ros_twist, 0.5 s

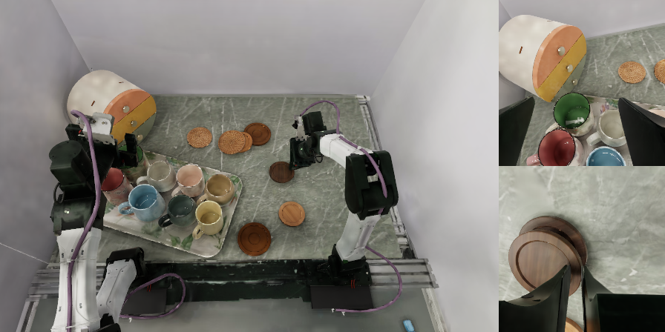R 377 -199 42, 36 27 -89, 18 -96 -22, 11. L 283 320 332, 99 -6 -15, -8 -98 -16, 92. Camera -177 5 958, 51 -4 -86, -2 -100 4

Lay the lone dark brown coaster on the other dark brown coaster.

right_twist: {linear: {x: 0.001, y: 0.000, z: -0.023}, angular: {x: 0.00, y: 0.00, z: 0.00}}
right_gripper: {position: 0.000}
left_twist: {linear: {x: 0.000, y: 0.000, z: 0.000}, angular: {x: 0.00, y: 0.00, z: 0.00}}
left_gripper: {position: 0.092}
